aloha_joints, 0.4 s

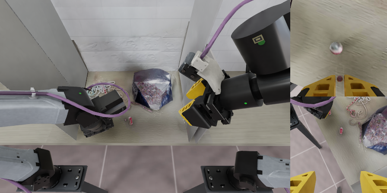R joints 62 53 72 -66 0 0, 110 -105 284, 32 60 -74, 88 -47 0, 48. L joints -56 77 42 -50 -23 -77, 172 170 52, 36 16 -92, 39 -92 -1, 6. Camera -81 -9 549, 62 1 -78, 0 -100 -1
[-0.969, 1.344, 0.727, -0.875, -0.398, -1.351, 0.06, 1.080, 0.917, 1.250, -1.157, -0.002, 0.000, 0.52]

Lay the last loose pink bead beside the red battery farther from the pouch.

[-0.963, 1.321, 0.644, -0.722, -0.441, -1.378, 0.02, 1.080, 0.917, 1.250, -1.157, -0.002, 0.000, 0.53]
